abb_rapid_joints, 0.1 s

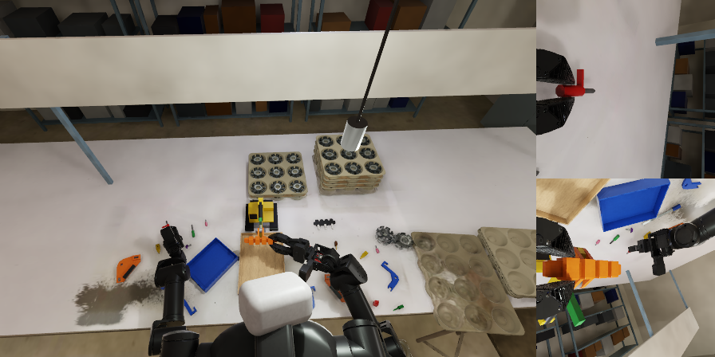R joints -3 -27 9 -117 28 -25 46, 445 -18 250, 47 86 -22, 42 0 91, 28. L joints -18 21 3 -71 27 17 20, 636 503 47, 82 43 -37, 46 -89 -1, 14. Camera -57 16 1258, 64 -3 -77, -5 -100 0
T_ROB_R: MoveAbsJ [-2.9,-27.4,9.3,-116.7,27.8,-24.9,45.9], vmax, fine, tool0;
T_ROB_R: g_MoveTo 27.9;
T_ROB_L: MoveAbsJ [-17.9,20.8,3.4,-71.1,27.0,17.4,19.7], vmax, fine, tool0;
T_ROB_L: g_MoveTo 14.4;

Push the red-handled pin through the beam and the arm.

T_ROB_R: g_MoveTo 0.0;
T_ROB_L: MoveAbsJ [-19.2,22.3,1.2,-70.9,25.2,15.6,19.2], vmax, fine, tool0;
T_ROB_L: g_MoveTo 0.0;
